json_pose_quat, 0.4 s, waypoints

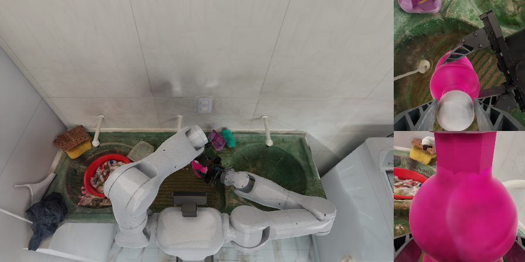R 345 -29 189, 55 78 -30, 84 -50 24, 60. L 323 -25 283, 23 -9 -97, -81 -56 -14, 34. Camera -178 -30 1237, 57 1 -82, 1 -100 -1
{"right": {"position": [0.345, -0.029, 0.189], "rotation": [0.205, -0.663, -0.458, -0.555], "gripper": 0.060}, "left": {"position": [0.323, -0.025, 0.283], "rotation": [0.015, -0.875, 0.467, -0.123], "gripper": 0.034}}

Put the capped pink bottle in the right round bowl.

{"right": {"position": [0.344, -0.028, 0.189], "rotation": [0.205, -0.662, -0.459, -0.555], "gripper": 0.019}, "left": {"position": [0.325, -0.025, 0.273], "rotation": [0.011, -0.876, 0.467, -0.121], "gripper": 0.000}}
